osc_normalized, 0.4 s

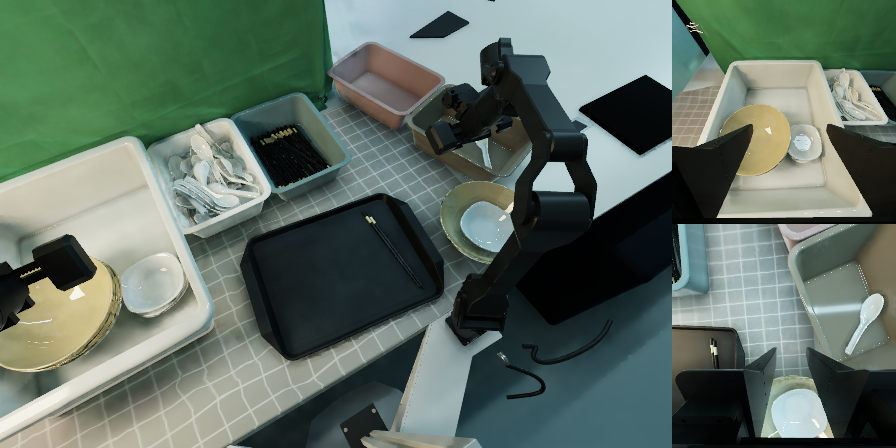R 327 -480 166, 33 0 -95, -7 -100 -2, 34. L 347 306 304, 76 -1 -65, 1 -100 2, 86. Camera -27 27 745, 44 -25 -86, -49 -87 0

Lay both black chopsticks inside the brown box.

[-0.123, 0.742, -0.306, 0.010, 0.102, 0.088, 0.20, 0.000, 0.000, 0.000, 0.000, 0.000, 0.000, -1.00]
